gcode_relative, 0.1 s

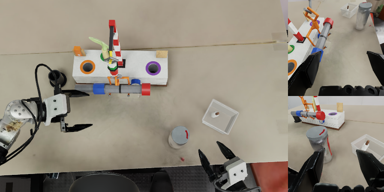R 177 -234 112, 86 44 -25, 43 -90 -10, 53. L 273 105 147, 18 -87 -46, -98 -17 -6, 79. Camera 79 -54 924, 29 0 -96, 1 -100 0

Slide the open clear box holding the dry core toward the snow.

T1 G91 G1 X3.0 Y-4.8 Z1.8 A-0.5 B2.1 C-3.7 S43.9
T2 G91 G1 X0.0 Y0.0 Z0.0 A0.0 B0.0 C0.0 S80.1
